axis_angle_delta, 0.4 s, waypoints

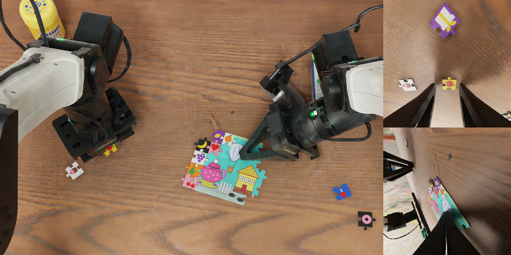R 329 -21 12, -20 80 -57, 11 -56 -82, 0. L 329 195 17, -1 0 -100, 59 -81 -1, 35. Camera 5 1 850, 39 7 -92, 6 -100 -5

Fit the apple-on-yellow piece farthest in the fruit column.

right position: -0.8 -1.3 -2.6; rotation: -0.98 0.21 -0.06 6.4
left position: 0.1 -0.1 -0.8; rotation: -0.04 1.00 -0.06 1.6; gripper: 3.2
